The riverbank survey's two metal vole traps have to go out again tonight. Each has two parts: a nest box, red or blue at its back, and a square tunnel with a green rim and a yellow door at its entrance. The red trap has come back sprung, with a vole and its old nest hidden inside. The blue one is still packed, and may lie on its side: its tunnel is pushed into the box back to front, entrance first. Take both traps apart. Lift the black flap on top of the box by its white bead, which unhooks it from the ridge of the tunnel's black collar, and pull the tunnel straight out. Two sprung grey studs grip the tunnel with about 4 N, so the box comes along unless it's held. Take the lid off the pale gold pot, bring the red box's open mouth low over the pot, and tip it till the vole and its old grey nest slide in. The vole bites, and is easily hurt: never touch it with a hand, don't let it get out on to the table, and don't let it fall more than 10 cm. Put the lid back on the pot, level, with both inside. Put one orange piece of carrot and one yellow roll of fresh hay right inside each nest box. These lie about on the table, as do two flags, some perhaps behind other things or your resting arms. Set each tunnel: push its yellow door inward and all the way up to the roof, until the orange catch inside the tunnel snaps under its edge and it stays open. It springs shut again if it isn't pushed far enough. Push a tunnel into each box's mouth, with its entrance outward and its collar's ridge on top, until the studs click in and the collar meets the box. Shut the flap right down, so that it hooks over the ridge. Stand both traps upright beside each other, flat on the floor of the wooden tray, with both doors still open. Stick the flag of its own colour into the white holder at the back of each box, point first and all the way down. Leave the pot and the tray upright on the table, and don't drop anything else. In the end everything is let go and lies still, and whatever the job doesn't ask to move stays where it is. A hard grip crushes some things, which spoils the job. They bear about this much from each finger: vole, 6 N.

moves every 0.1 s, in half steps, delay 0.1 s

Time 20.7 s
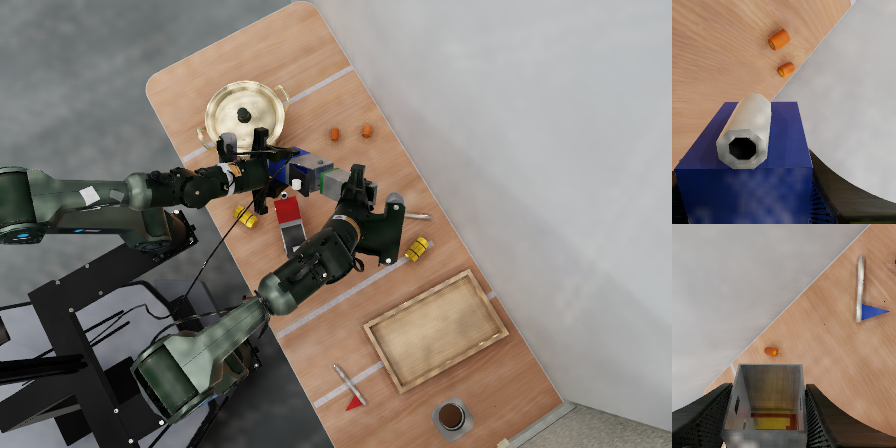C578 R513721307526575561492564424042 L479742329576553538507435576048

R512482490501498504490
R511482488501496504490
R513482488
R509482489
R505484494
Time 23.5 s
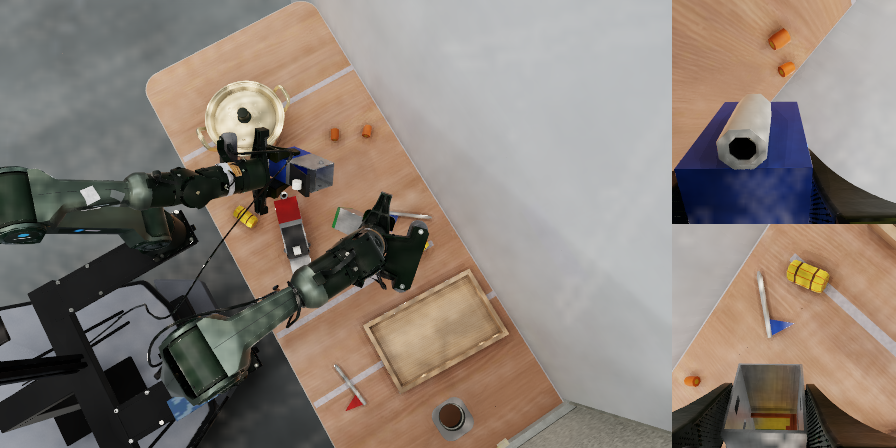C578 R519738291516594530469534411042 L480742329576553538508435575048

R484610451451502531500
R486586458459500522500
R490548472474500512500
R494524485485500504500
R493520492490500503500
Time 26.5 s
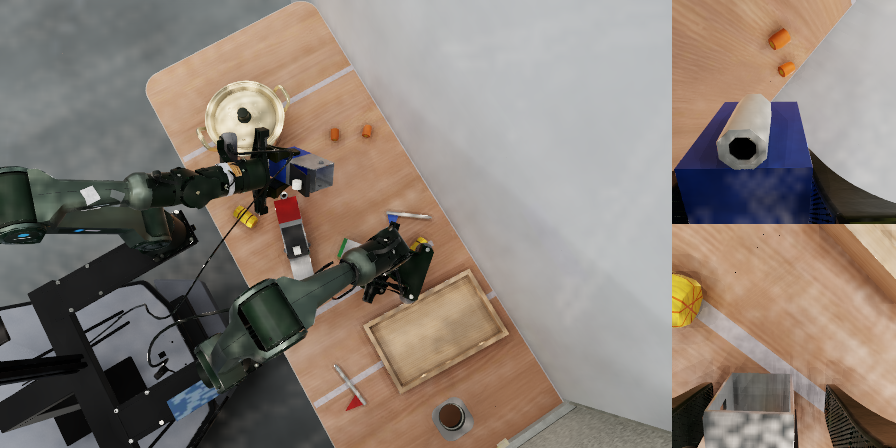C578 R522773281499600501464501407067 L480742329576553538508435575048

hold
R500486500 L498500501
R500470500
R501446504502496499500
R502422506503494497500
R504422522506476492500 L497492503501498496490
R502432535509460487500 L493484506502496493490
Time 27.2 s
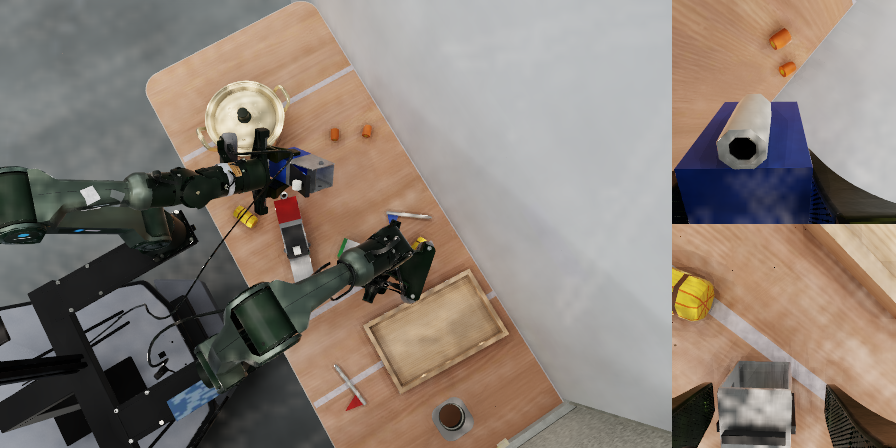C578 R522766281500600502465501406067 L480742329576553538508435575048

R496448549513442482500 L491476511504492491490
R492456559514430477500 L487470514507490488490
R485462563515426473495 L483466520508488485490
R478466567516424470495 L481464522508486485490
R464470569516424470494 L478462523510486485490
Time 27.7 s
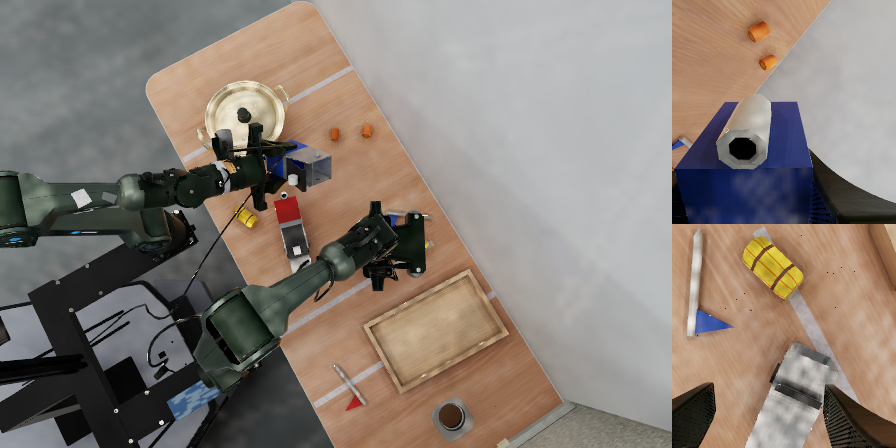C578 R520758289510599510507510401064 L479737331578546542501432573048

R456470569516424470500 L474458526510484483490
R445476574519424472494 L471452529511482480490
R438480581519424474500 L470446532512482478490
R436488594522424475494 L468442534514480477490
R437492606522424477500 L468440534514480475490
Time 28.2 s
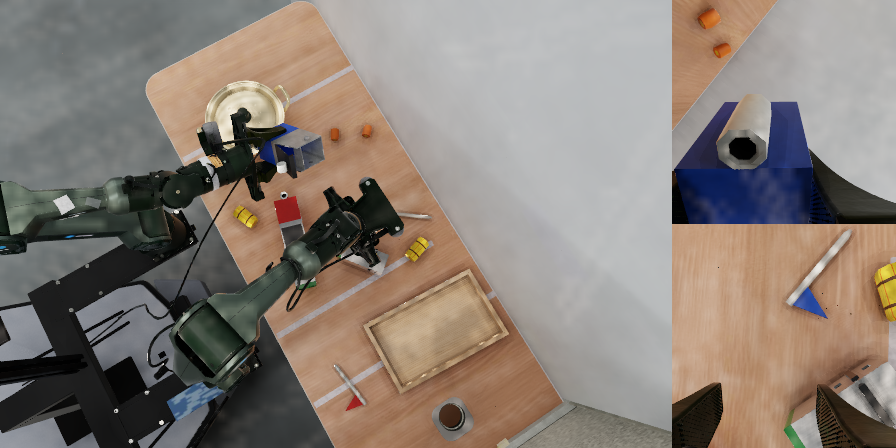C578 R510755302517595528559513420055 L475726335579532552485427567048

R448496621522424475500 L470444532514480477490
R456500634520424475500 L469446530514482477490
R469506642519426474500 L472452527513484480490
R480504652521428473500 L474456524511486480490
R488500631520442475500 L478468519508488485490
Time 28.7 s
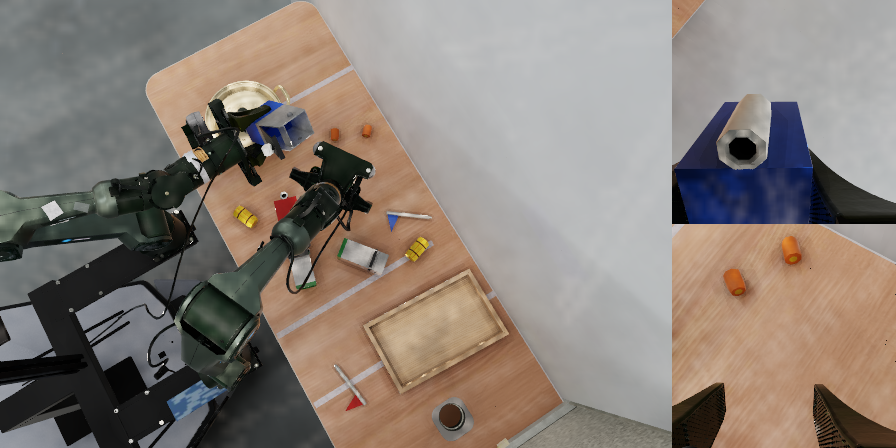C578 R499758326509588546593509464052 L471715341576515563468425557048

R493498606517456478500 L484474515507490488490
R498494565513474486500 L486486510504492493490
R502488537510488491500 L489492505503496495490
R504486520507496496500 L491494505
R504484515505500496500 L492498502
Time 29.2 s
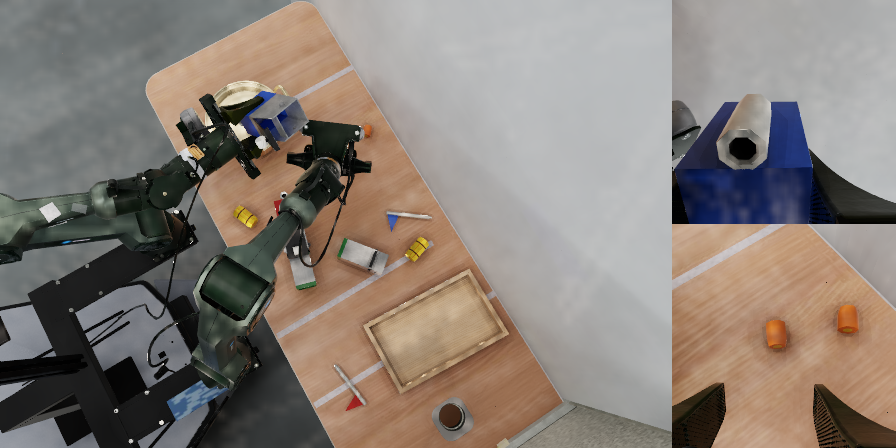C578 R498760340505584554599502489052 L470711343574509566461425553048

R504484515506500498500 L494500502
R504486513506500498500 L496500499
R503490510 L496502501
R502494506
R501496504
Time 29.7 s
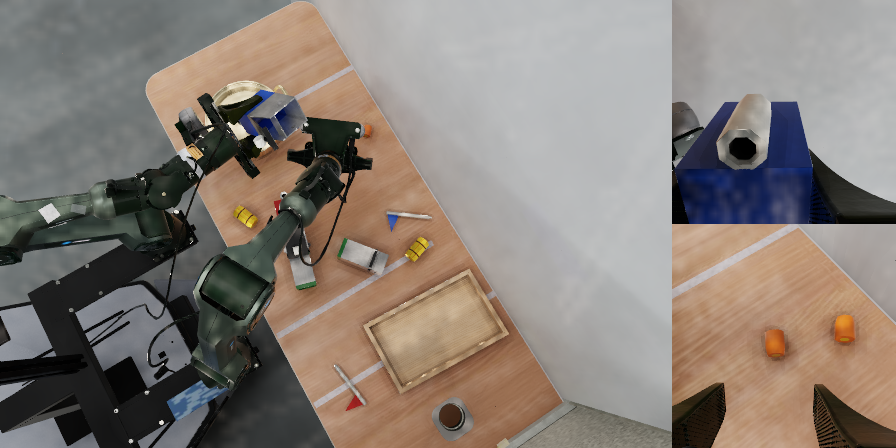C578 R498759342505583555599501489052 L469711343574508567461425553048

hold
hold
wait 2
R501510510500496500500
R502518520500494500500
R503534539500488500500
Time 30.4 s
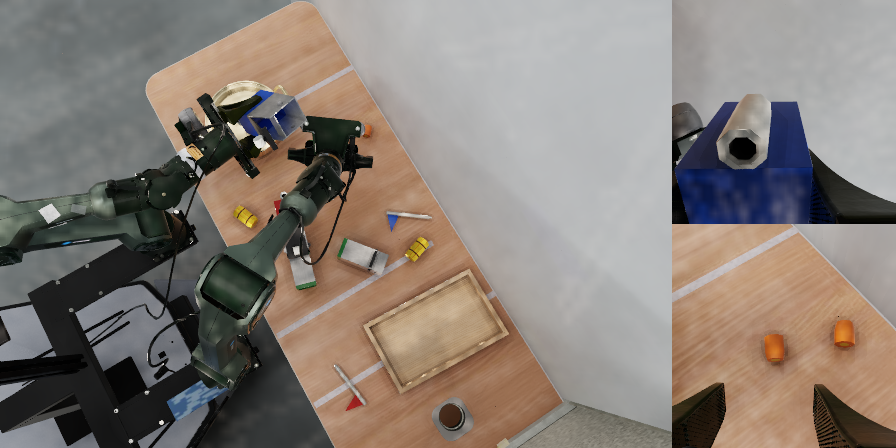C578 R499759343505583556599501490052 L469711343574508567460425553048

R504546549500482500500
R502552551499482498500
R499554548498484501500
R496544537498490501500
R496536528499494502500
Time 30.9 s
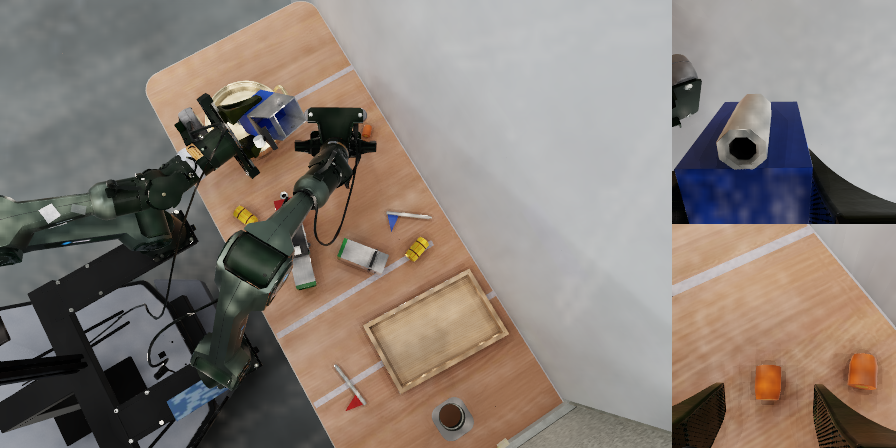C578 R500769353500583556600500499052 L469711343574508567460425553048

R496524516
R497516511
R497508505
R497502503
hold
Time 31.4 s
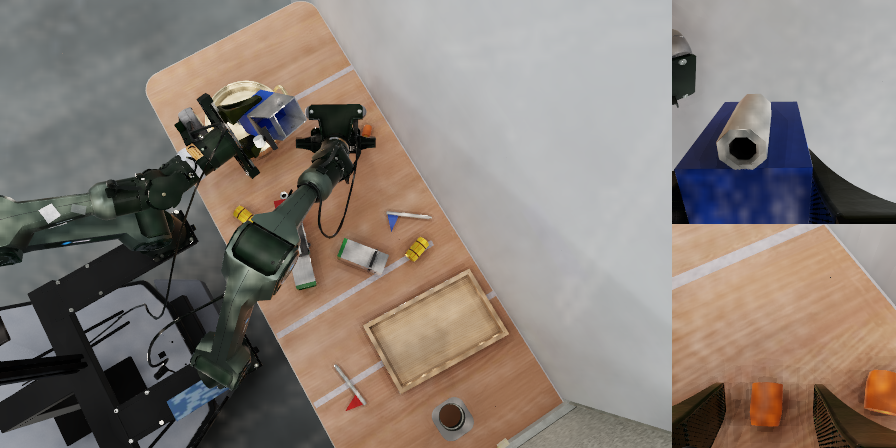C578 R500774356498583556600501501052 L469711343574508567460425553048

hold
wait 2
R499500498500500500460
R499500498500500500460
R499500498500500500463
R499500498500500500482
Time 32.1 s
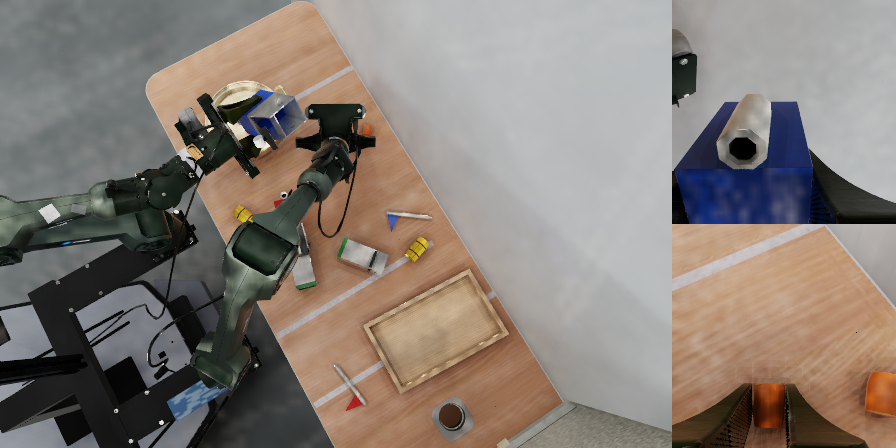C578 R500774357498583556600501501018 L469711343574508567460425553048

R499500498500500500483
R499500498500500500483
R499500498500500500483
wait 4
R499488498
R499476498
R503452489499496496490 L505504503497500503490
R508434477495492491490 L512510505494502508490
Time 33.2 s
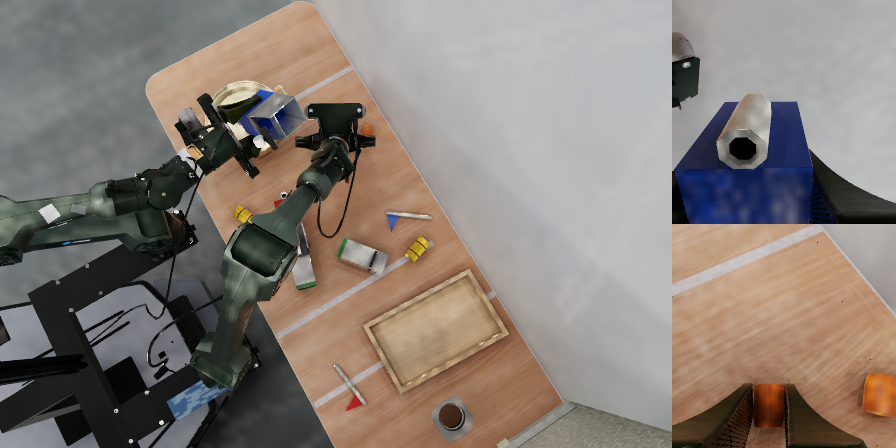C578 R500772356499582557600501501018 L469711343574508567460425553048

R520424440489480478490 L530524525478504519490
R534422409482472468490 L547532539464506527490
R546426380478464459490 L573530552451518527490
R551432368475462455490 L593522554446528522490
R549438369475460455490 L617510545453546510490
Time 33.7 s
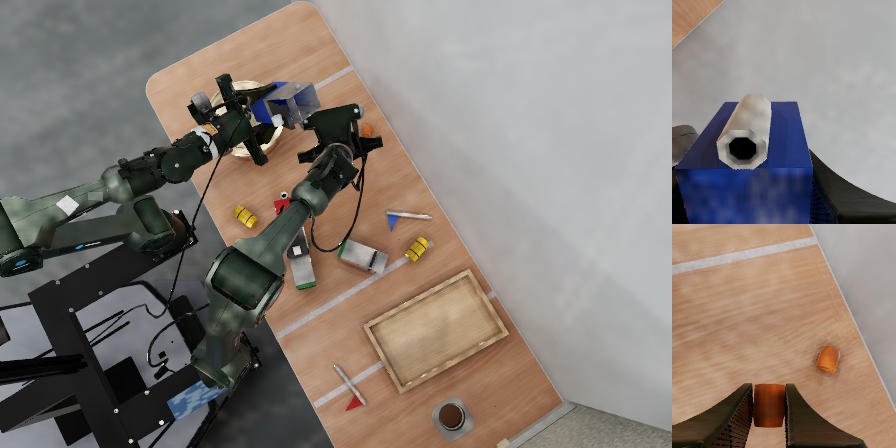C578 R504755343505586551597483519018 L476716352572531562471432568048

R547440374475462455490 L635502534464564498490
R542446386478466461490 L640510509483576490490
R538452395479468464490 L636528488492582488490
R533460411481474470490 L614560454500582492490
R530466423484478473490 L597580432502580493490
